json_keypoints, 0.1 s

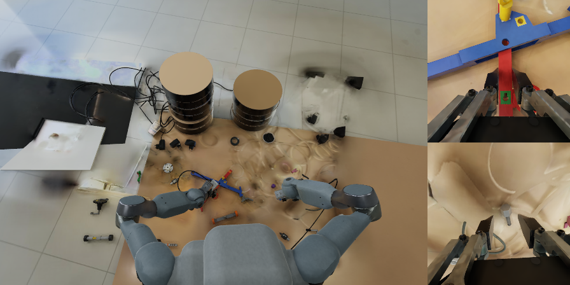R 332 -441 56, 6 -35 -93, 98 18 -1, 38. L 405 31 21, 35 -37 -86, -70 -71 2, 18. Camera 66 52 1517, 40 -2 -92, -5 -100 0
{"right": {"points": [324.9, -398.9, 167.8, 303.2, -446.4, 55.9, 360.2, -436.1, 55.5]}, "left": {"points": [363.7, 75.3, 124.2, 392.1, 17.5, 21.2, 418.8, 44.5, 20.5]}}

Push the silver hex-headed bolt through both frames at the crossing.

{"right": {"points": [331.0, -392.8, 160.2, 308.1, -448.0, 52.9, 358.6, -433.6, 47.7]}, "left": {"points": [363.7, 75.3, 124.3, 398.5, 23.9, 21.1, 412.5, 38.1, 20.7]}}
